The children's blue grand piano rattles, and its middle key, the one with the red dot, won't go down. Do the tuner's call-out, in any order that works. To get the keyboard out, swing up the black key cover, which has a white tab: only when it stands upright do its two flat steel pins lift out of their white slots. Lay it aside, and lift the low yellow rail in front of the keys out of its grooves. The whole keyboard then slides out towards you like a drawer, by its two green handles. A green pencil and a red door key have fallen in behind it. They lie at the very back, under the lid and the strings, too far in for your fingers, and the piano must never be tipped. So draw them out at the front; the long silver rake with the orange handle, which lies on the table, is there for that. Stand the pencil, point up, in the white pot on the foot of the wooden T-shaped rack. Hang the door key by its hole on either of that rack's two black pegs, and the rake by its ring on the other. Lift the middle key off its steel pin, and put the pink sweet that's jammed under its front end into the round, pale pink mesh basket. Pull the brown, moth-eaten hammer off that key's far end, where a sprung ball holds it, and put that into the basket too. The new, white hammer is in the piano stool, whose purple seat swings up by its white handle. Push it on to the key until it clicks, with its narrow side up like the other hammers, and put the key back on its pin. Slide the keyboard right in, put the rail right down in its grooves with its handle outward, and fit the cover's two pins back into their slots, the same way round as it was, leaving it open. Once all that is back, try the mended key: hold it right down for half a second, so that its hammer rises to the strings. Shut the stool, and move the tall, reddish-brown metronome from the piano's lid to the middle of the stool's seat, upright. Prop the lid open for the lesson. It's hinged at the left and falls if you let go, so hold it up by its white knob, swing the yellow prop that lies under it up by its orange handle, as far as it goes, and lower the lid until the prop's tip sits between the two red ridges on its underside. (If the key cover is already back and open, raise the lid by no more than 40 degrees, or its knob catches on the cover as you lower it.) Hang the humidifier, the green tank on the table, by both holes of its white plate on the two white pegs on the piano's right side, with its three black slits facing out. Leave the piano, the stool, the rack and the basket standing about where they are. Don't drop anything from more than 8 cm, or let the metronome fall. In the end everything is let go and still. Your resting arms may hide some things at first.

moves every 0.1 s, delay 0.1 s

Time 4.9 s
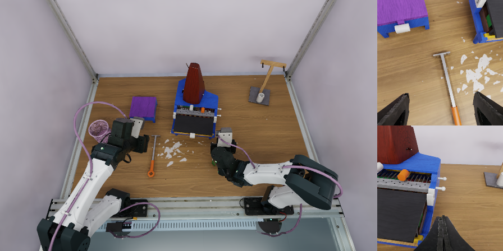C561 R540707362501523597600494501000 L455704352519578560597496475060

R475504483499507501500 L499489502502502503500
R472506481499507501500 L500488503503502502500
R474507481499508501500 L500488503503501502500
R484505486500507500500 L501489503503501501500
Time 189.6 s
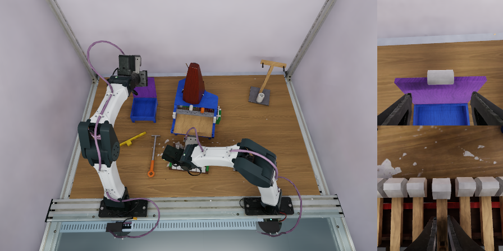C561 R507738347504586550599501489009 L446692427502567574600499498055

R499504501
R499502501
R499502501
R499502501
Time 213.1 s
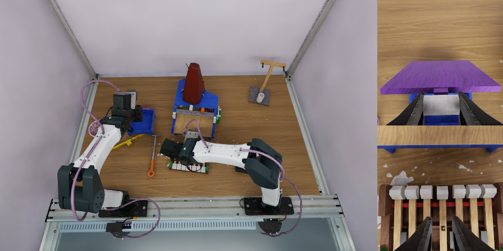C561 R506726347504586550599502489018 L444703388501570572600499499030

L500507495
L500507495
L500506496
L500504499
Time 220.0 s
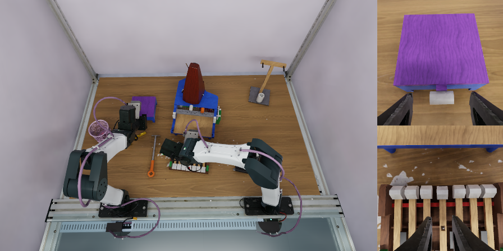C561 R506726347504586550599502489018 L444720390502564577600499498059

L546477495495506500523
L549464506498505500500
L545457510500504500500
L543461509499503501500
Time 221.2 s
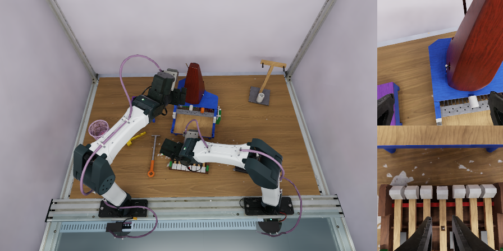C561 R506726347504586550599502489018 L491677399523557579597497474089

L541476509497504504500
L538478508497503504500
L523493504496501505500
L510507501496500505500
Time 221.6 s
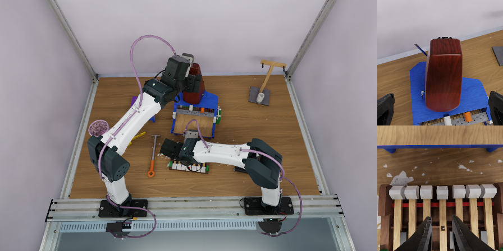C561 R506726347504586550599502489018 L505662403529554579595497468089

L500518498495499506500
L498518500496498505500
L499515502497498504500
L500513503498498503500
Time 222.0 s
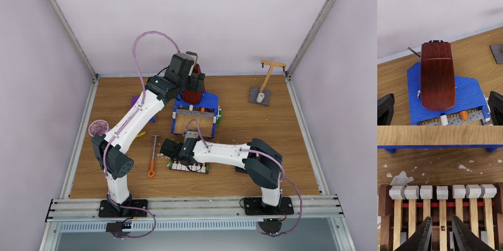C561 R506726347504586550599502489018 L507662402528557577594498467089

L501512503498499502500
L502509502
L501505500
L501502500
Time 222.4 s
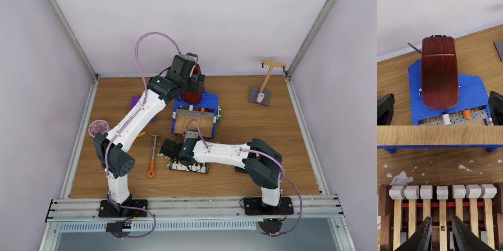C561 R506726347504586550599502489018 L506665403526559577595500468089

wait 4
L503507508
L504513516
L506517524500500499500
L507515528
L505503523503501496500
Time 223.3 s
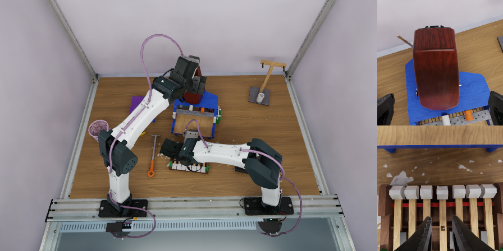C561 R506726347504586550599502489018 L508670404524562575595501468089

L504493522505501494500
L504485520506501494500
L505485520506502494500
L505487517505502495500
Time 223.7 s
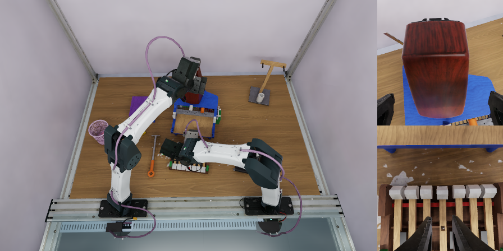C561 R506726347504586550599502489018 L509677410523563574595501469089

L503490515505502496500
L502488514505501496500
L503486515505502496500
L503488516505502496500
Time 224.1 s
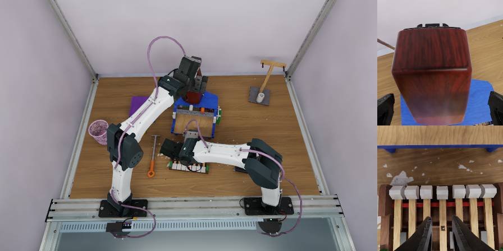C561 R506726347504586550599502489018 L510678412524563574595500469089

L503489517505502496500
L501488514505502496500
L501486512505502496500
L501483510505502496500
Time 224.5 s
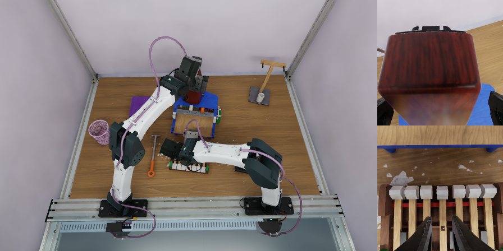C561 R506726347504586550599502489018 L511680414524563574595500469089

L501482509505502496500
L500483509505502497500
L500483509505502497500
L500485508504501497500
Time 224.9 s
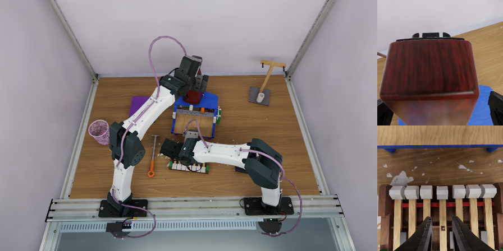C561 R506726347504586550599502489018 L511679414525562574595500469089

L500490505503501498500
L501496502
L502501500
L501502499
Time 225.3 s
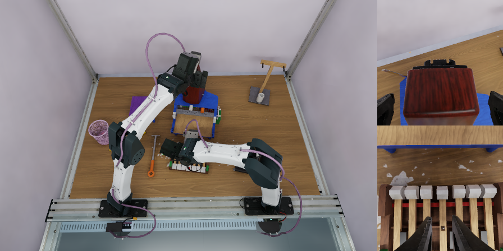C561 R506726347504586550599502489018 L511675417527558577595498468089

L500503499
L500502499
L500502499
L500502499
L500502499
L500502499
L500502499
L500502499
L500502499499500500460
L500502499499500500460
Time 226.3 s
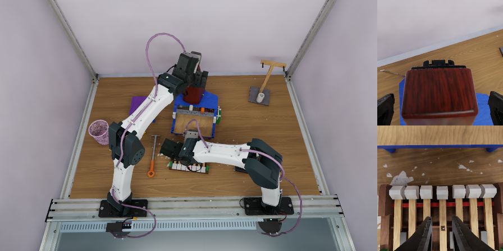C561 R506726347504586550599502489018 L511675417527558577595498468082

L500502499499500500460
L500502499499500500460
L500502499499500500460
L500502499499500500460
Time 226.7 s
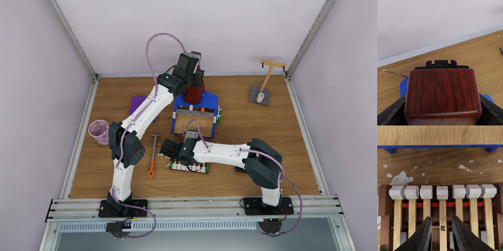C561 R506726347504586550599502489018 L511675417527558577595499468056

L500502499
L500502499
L500502499
L500502499
L500502499
hold
L500502499
L500502499
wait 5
L500494499
L500485499
L500478499
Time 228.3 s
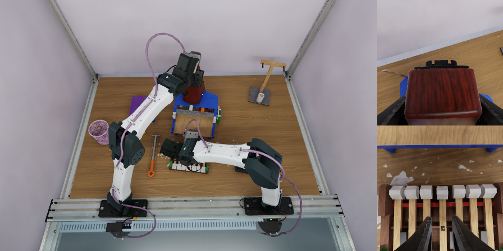C561 R506726347504586550599502489018 L511675417527558577595498468056

L499470499
L498471497
L497473497503500498490
L497474498505499498490
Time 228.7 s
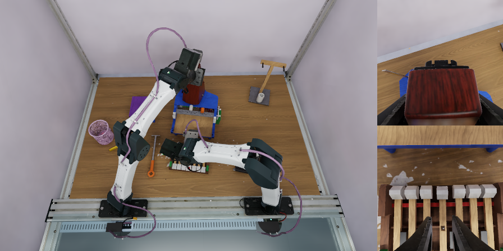C561 R506726347504586550599502489018 L511675417526563573595499468056

L497474500506499497490
L497473500506499497490
L497474501507499497490
L498474501507499497490
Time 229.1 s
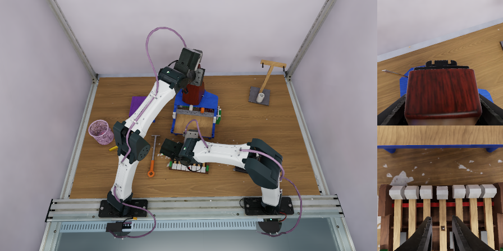C561 R506726347504586550599502489018 L511674416526564573595499468056

L498474501507499497490
L498475501506499497490
L498476501506499497490
L498477501506499497490
L500481503506499497490
L500483503506499497490
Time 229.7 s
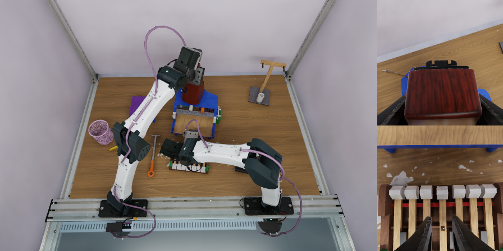C561 R506726347504586550599502489018 L511673416526563573595499468056

L500483503505499497490
L499484503505499497490
L499487503505499498490
L500491503504500498490
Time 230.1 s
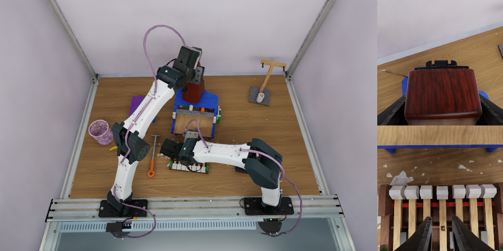C561 R506726347504586550599502489018 L511670416526561574595498468056

L501496502
L501504502
L501513501497500502490
L501517500496500503490
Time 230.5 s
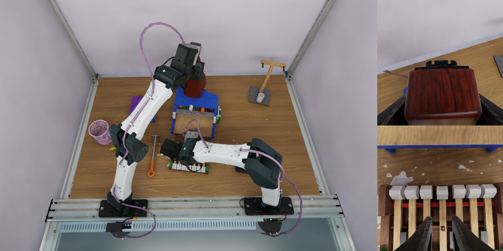C561 R506726347504586550599502489018 L511664417528556578595497468056

L501517500496500503490
L501516500496500503490
L500514500496500503490
L500512500497500502490
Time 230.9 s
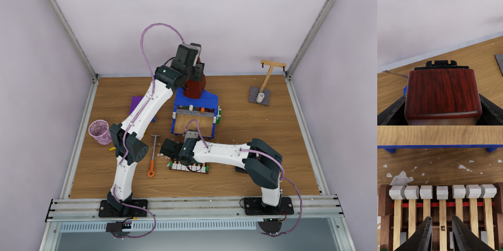C561 R506726347504586550599502489018 L511665417528557578595497468056

L500511501497500502490
L501510501
L501509501
L502507501
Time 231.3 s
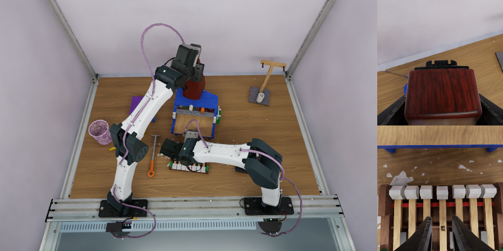C561 R506726347504586550599502489018 L510667416527558577595498468056

L501504501
hold
L500495501
L500493500
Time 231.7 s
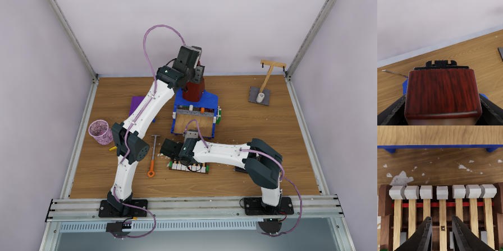C561 R506726347504586550599502489018 L511670417526560575595499468056

L500493500
L487487499502498499490
L473481499502497499490
L465478497502496499490
L453474496502494499490
L446470492502494499490
